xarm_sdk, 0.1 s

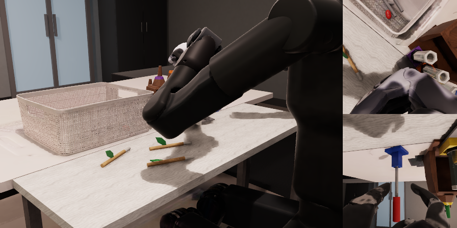R 440 -242 112, 77 -15 -62, 19 98 0, 29, tips 7 94 170, 8 145 179, -12 101 122, -23 102 122, -37 101 124. L 468 20 160, 31 6 -95, 65 -74 16, 11, tips 29 114 162, 30 152 165, 30 111 106, 50 114 101, 65 118 97. Camera -250 746 357, 69 -67 -28, -70 -72 0
right.set_servo_cartesian([440.1, -241.7, 111.6, 179.6, 52.0, 168.8])
right.set_gripper_position(262)
right.move_thumb(6.8, 93.8, 170.4)
right.move_index(8.0, 144.8, 179.4)
right.move_middle(-12.3, 101.4, 122.1)
right.move_ring(-23.1, 101.9, 121.5)
right.move_little(-37.0, 101.4, 123.6)
left.set_servo_cartesian([468.0, 19.5, 159.8, 170.4, -15.5, 44.0])
left.set_gripper_position(101)
left.move_thumb(28.8, 113.6, 161.5)
left.move_index(30.5, 151.6, 165.4)
left.move_middle(30.1, 111.2, 106.3)
left.move_ring(49.6, 113.9, 101.0)
left.move_little(65.3, 117.6, 96.8)

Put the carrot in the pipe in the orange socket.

right.set_servo_cartesian([440.1, -241.7, 111.8, 179.8, 52.1, 169.0])
right.set_gripper_position(320)
right.move_thumb(6.8, 94.1, 170.3)
right.move_index(8.0, 144.2, 179.4)
left.set_servo_cartesian([480.1, -13.3, 170.6, 173.1, -21.3, 38.3])
left.set_gripper_position(0)
left.move_thumb(28.8, 113.5, 161.5)
left.move_index(30.5, 151.5, 165.3)
